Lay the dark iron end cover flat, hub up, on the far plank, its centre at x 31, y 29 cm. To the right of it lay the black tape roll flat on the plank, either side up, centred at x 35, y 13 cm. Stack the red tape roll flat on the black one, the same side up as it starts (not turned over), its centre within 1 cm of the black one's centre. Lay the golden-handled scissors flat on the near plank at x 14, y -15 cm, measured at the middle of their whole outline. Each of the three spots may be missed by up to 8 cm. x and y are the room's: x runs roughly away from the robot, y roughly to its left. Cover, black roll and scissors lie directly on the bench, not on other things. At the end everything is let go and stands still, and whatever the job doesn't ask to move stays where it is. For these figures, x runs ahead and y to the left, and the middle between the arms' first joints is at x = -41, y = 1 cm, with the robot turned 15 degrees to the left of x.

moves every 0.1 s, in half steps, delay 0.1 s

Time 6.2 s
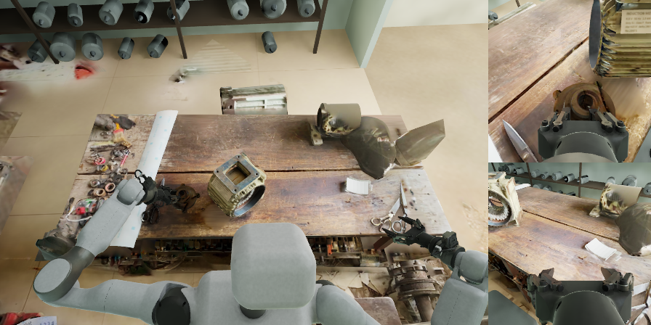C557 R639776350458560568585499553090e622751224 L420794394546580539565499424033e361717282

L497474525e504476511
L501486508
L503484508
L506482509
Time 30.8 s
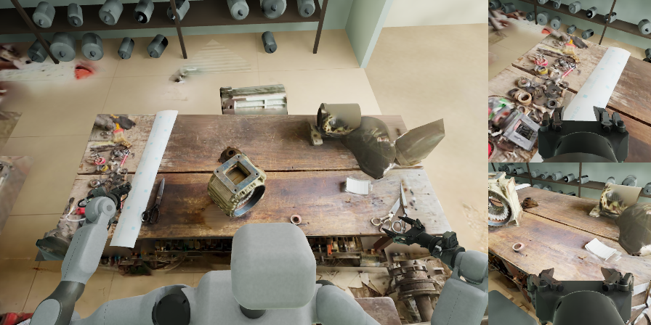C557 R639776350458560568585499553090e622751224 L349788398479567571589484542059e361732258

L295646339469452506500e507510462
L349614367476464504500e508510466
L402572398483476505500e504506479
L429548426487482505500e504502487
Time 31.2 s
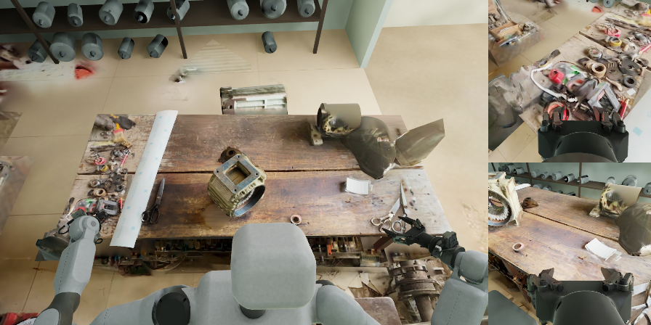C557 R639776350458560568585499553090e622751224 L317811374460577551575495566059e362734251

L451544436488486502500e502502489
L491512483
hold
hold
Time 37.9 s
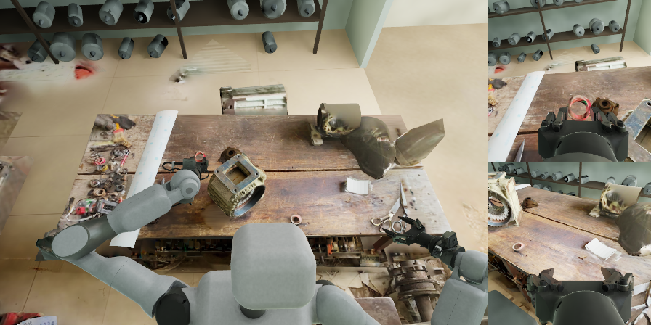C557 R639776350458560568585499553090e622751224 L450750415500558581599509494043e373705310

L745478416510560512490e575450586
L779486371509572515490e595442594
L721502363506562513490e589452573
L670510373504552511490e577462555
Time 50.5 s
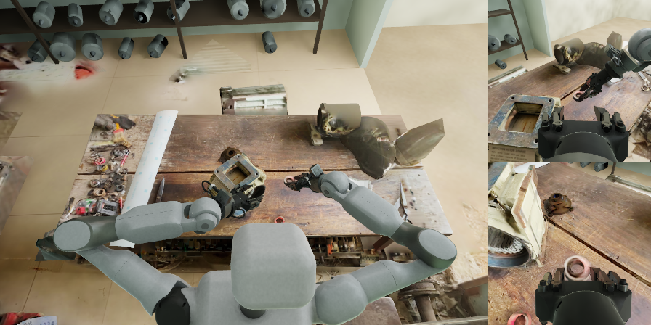C557 R545791411457577547575502566046e635719303 L507743371556557560572501431061e377696313

R490466545
R497484517
hold
hold
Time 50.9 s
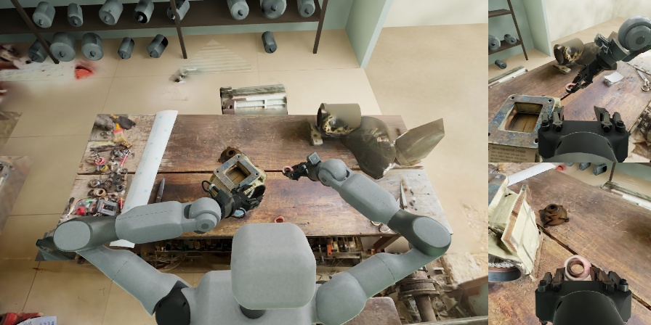C557 R544786418457577548575501566046e631713310 L507743371556557560572501431061e377696313

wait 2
R498502509e496498509
R495516529e485496529
R490534557498502498490e467496555
R484554580493502497490e450498580
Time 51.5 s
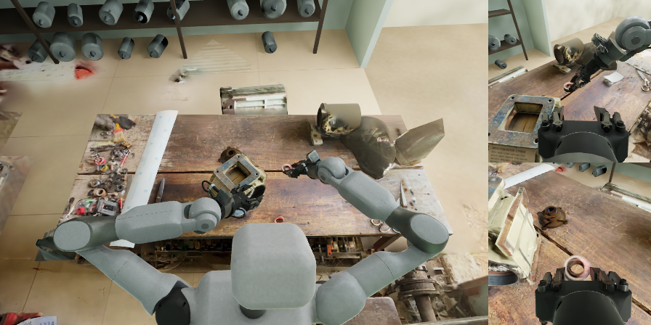C557 R543787423457576548575501566046e629713314 L507743371556557560572501431061e377696313

R467566598e433504598
R457576606498502498490e416512605
R442588604e404524607
R426590597e393536601
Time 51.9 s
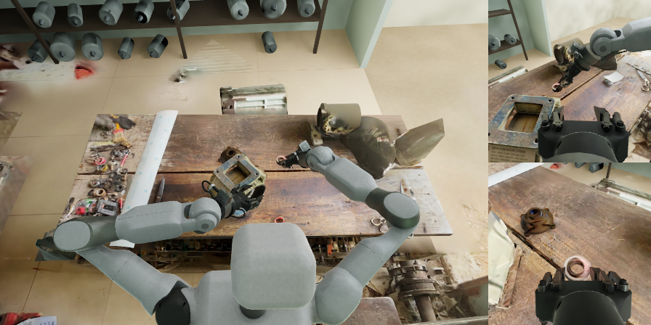C557 R538799443458577548577502564046e616714332 L507743371556557560572501431061e377696313

R416586587500496498490e390544589
R412578571502494500490e394546575
R417566556e407544556
R434554537502498500490e426538538
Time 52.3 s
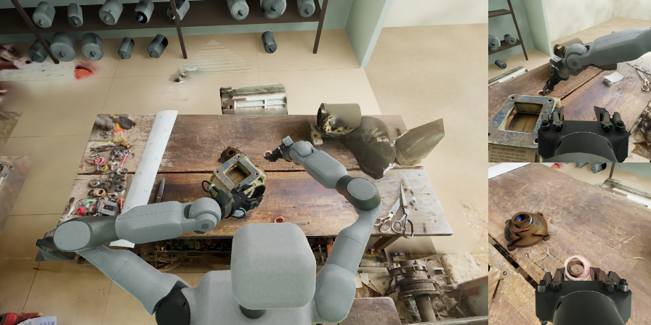C557 R523814461458577548576501565046e596721348 L507743371556557560572501431061e377696313

R453532521e455524521
R481518506e481512508
R496506501
hold
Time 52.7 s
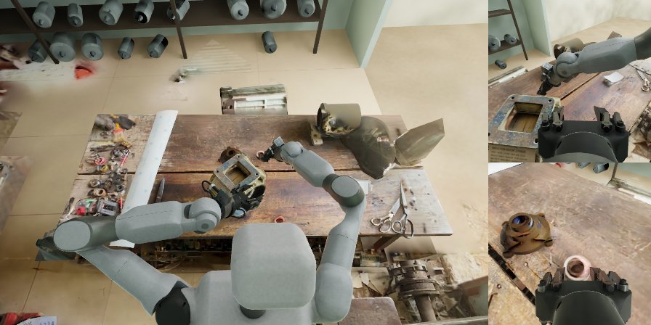C557 R515819464457577548575500566046e587726353 L507743371556557560572501431061e377696313

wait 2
R500506500
R500512500
R500514500
R500514498
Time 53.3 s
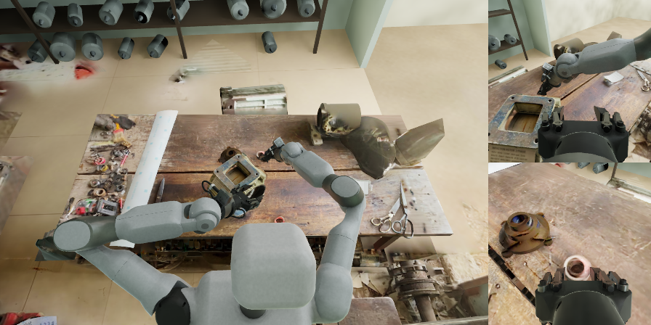C557 R515820465457576548575501566046e587726353 L507743371556557560572501431061e377696313

R500512498
R500508500e491492504
R500504500e492490503
hold
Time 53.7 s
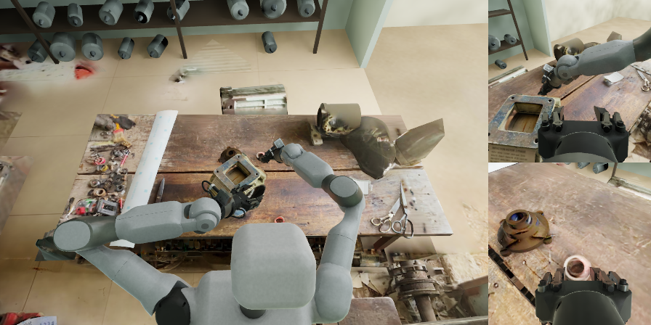C557 R515822464457576548575501566046e586726353 L507743371556557560572501431061e377696313

hold
hold
R500500500500498500523
R500500500500498500523
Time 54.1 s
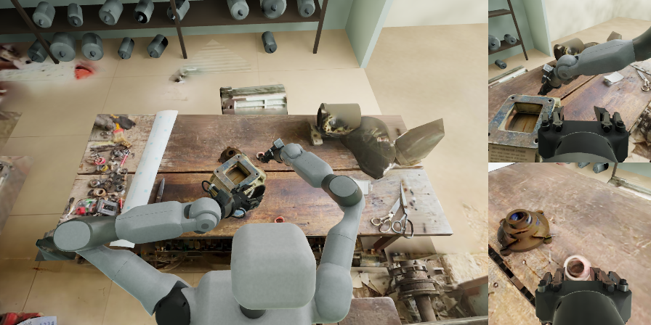C557 R515822464457576548575501566047e586726353 L507743371556557560572501431061e377696313

R500500502500500500520
R498498502500500500506
R503470495
R510444490
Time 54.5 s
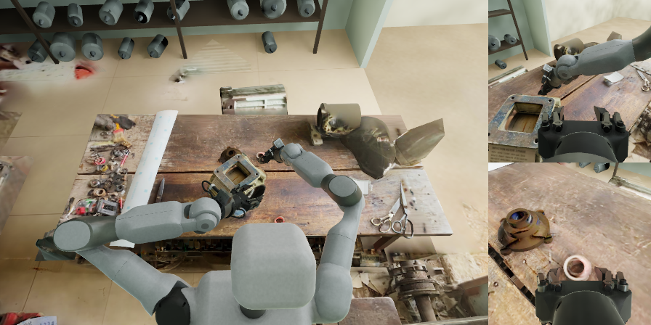C557 R515822464457577548575501567068e587724353 L507743371556557560572501431061e377696313

R533422471e550432472
R552418452e573422456
R570422438
R573426434
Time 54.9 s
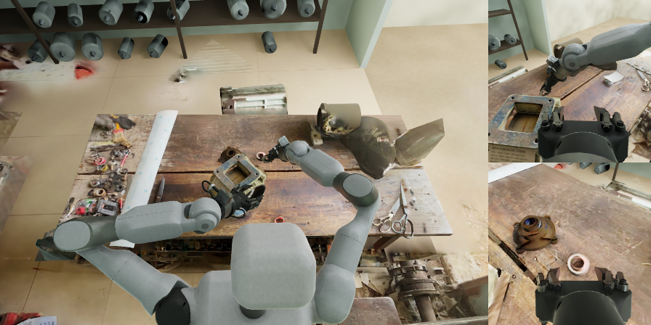C557 R521808456457577547574501567068e596714347 L507743371556557560572501431061e377696313

R575430431
R572430430
R572430430e568444416
R570430430e561444413
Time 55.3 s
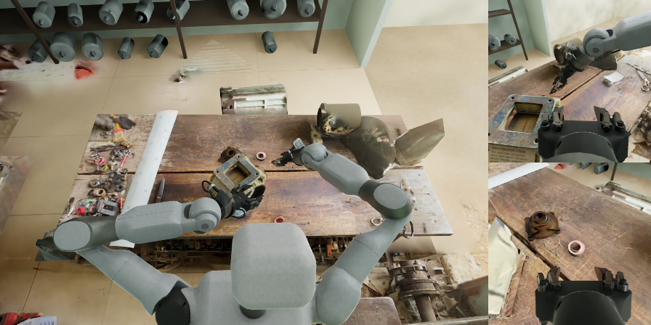C557 R534795441457577547574501567068e613705332 L507743371556557560572501431061e377696313

R570428430
R570428430
R562434440
R554442449e536478420
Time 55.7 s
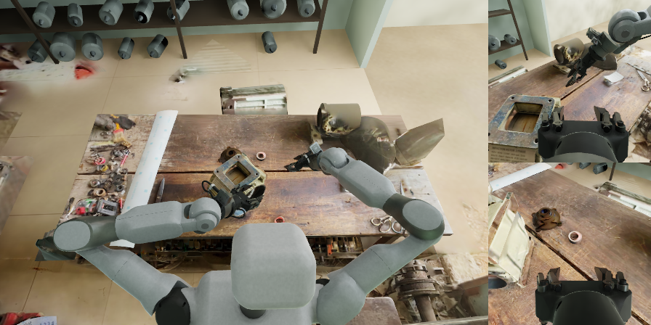C557 R548782427458577547574500567068e624698316 L507743371556557560572501431061e377696313

R529466472e514476455
R511482494
R500496498
hold
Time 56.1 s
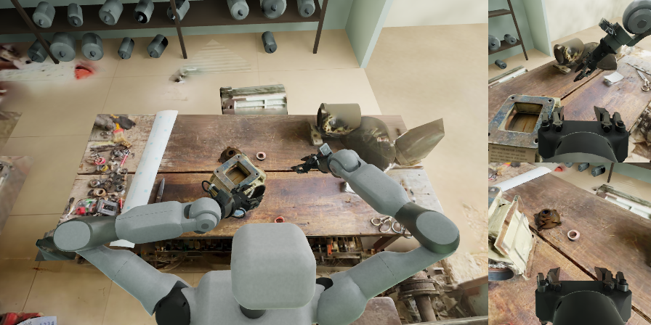C557 R553777422457577548575500566068e628696307 L507743371556557560572501431061e377696313

hold
R495512495502500500500e500500500
R477550474503496495500e496494503
R453598435502490491500e491486508
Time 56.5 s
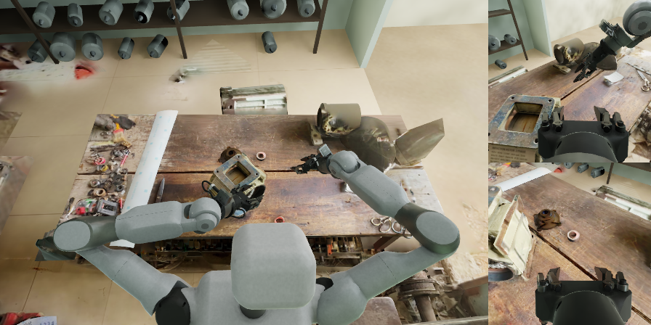C557 R552779421458576549575499566068e628695307 L507743371556557560572501431061e377696313

R435630392502486491500e486480513
R432638354499488494500e482474513
R441630326496494499500e480472514
R452604318492502503500e480474514
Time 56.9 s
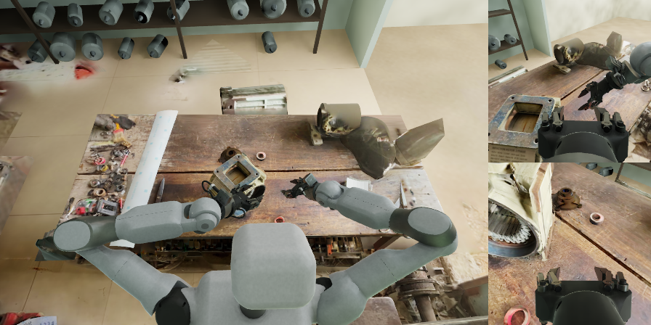C557 R540802401457575550571493570068e625692309 L507743371556557560572501431061e377696313

R469578323489506506500e482476512
R482548357489508506500e485480509
R493526410490506502500e489486506
R497510460e494494503
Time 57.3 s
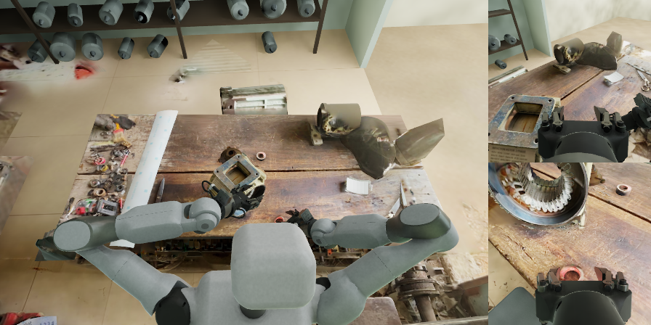C557 R535815371457576549575500567068e622688311 L507743371556557560572501431061e377696313

R499500492
hold
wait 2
R498504500
R498508502
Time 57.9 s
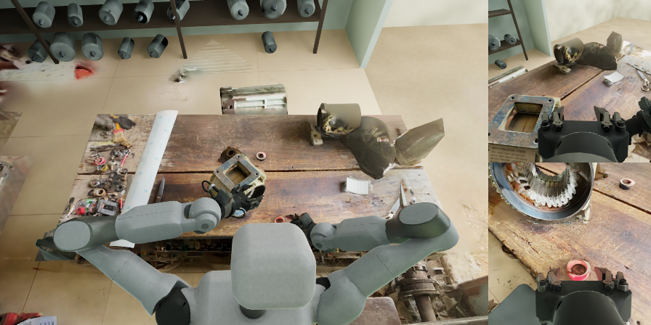C557 R534816368457577548575501566068e622687312 L507743371556557560572501431061e377696313

R500514502
R501514504
R499514504e507518505
R499512504e507520505
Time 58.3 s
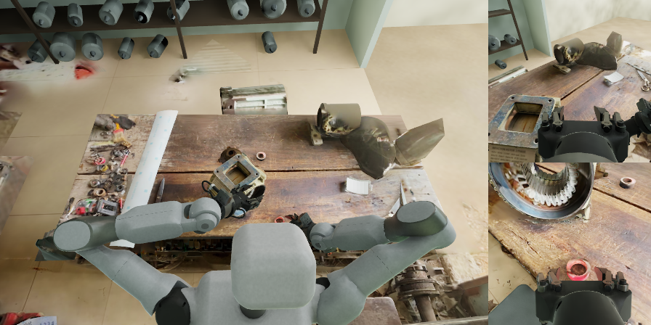C557 R534818369457577548575501566068e621689313 L507743371556557560572501431061e377696313

R500510502
R500510500
R500510502
R498512502
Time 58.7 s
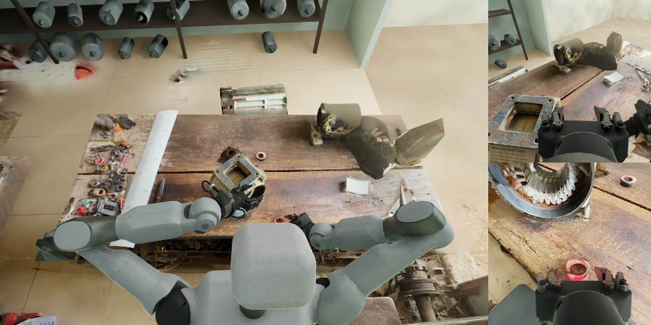C557 R534819369457577548575501566068e622691314 L507743371556557560572501431061e377696313

R499514504
R498514502
R500514502
R500510502
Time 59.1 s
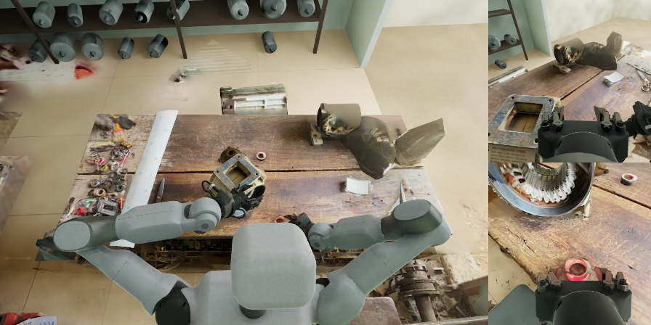C557 R533821370457576548575501566068e622692316 L507743371556557560572501431061e377696313

R500506500
hold
hold
hold
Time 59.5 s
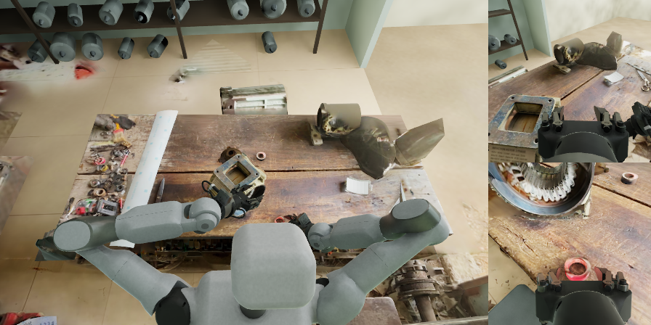C557 R533822370457577548575501566068e621693317 L507743371556557560572501431061e377696313

R500500500500500500460
R500500500500500500460
R500500500500500500460
R500500500500500500460
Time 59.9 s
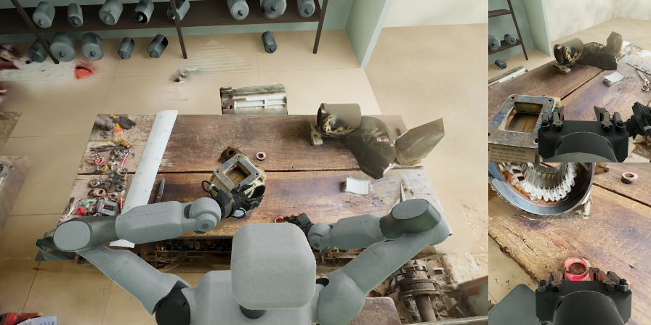C557 R533822370457577548575501566043e621693317 L507743371556557560572501431061e377696313

R500500500500500500460
R500500500500500500460
R501474508
R501450516
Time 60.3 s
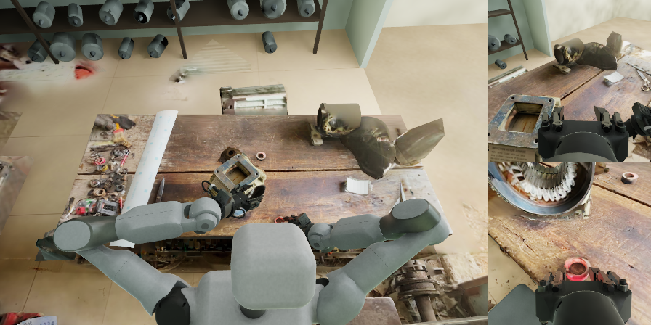C557 R534822370457577547575501566043e621692316 L507743371556557560572501431061e377696313

R502430555
R504428585
R508426608506500499490
R508428606
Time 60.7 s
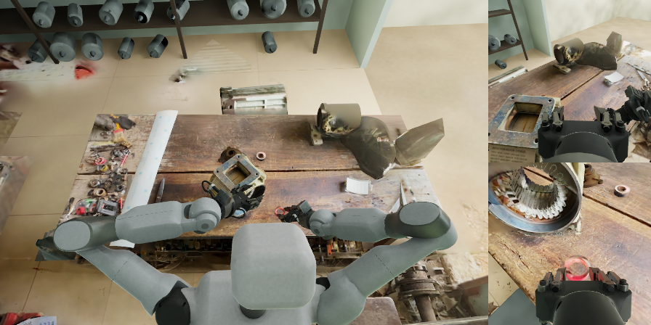C557 R534810380457577546575502566043e621685312 L507743371556557560572501431061e377696313

R507428604
R507430604
R507438592
R507446580
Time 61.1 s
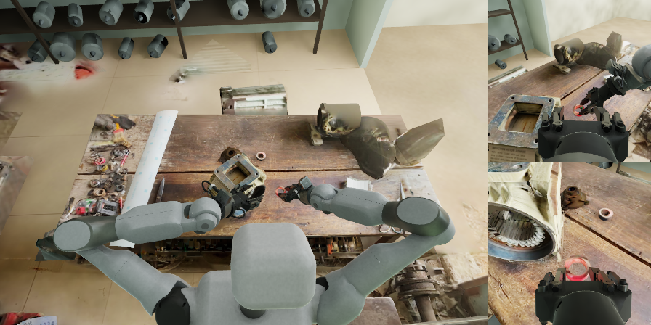C557 R535798400457577547575501567043e616680313 L507743371556557560572501431061e377696313

R504468544
R501488518
hold
hold
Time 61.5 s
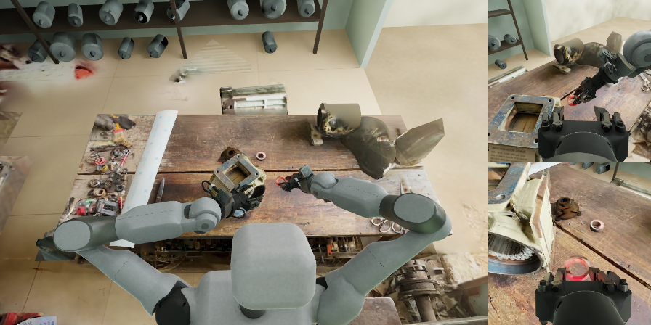C557 R536792408457577548575500567043e614678315 L507743371556557560572501431061e377696313

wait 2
R503502506e499502504
R507506529500502498490e491504518
R511512561501502496490e477508539
R510518586503500493490e464514558
R507524604502500491490e452522572
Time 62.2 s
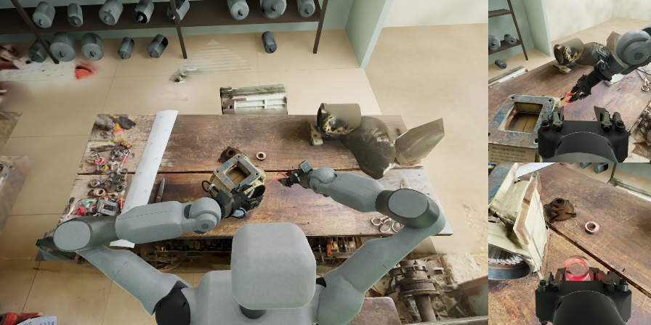C557 R537793416459577549575499566043e611680320 L507743371556557560572501431061e377696313

R495530615501500492490e444534582
R478536622e435546589
R461544619e431560588
R447552609e428570585
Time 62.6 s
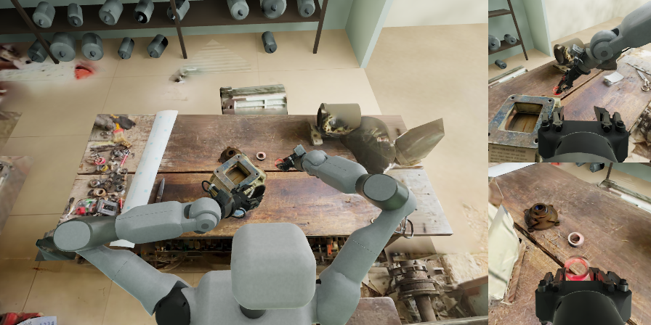C557 R535799440462578549575495566043e600687335 L507743371556557560572501431061e377696313

R436556595500498502490e429578576
R429556578499498506490e432580563
R434556563497498507490e438578552
R440550548497500507490e446570538
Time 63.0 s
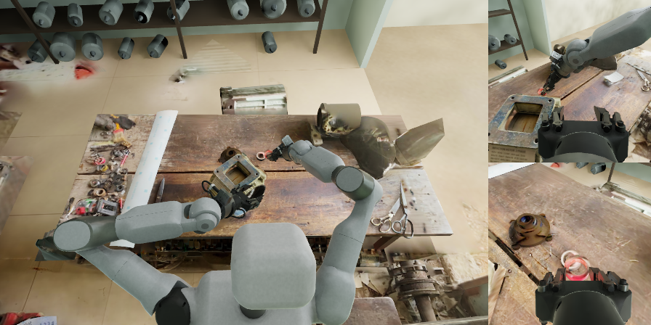C557 R523808459459577549575498566043e587701349 L507743371556557560572501431061e377696313

R453540533e460554526
R470526516e476534515
R487512505e491514506
hold
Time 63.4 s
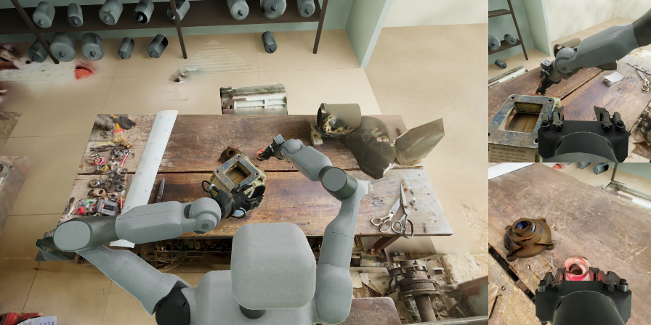C557 R515815464457577548575500566043e580711354 L507743371556557560572501431061e377696313

hold
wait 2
R502504502
R502508502
R500512500
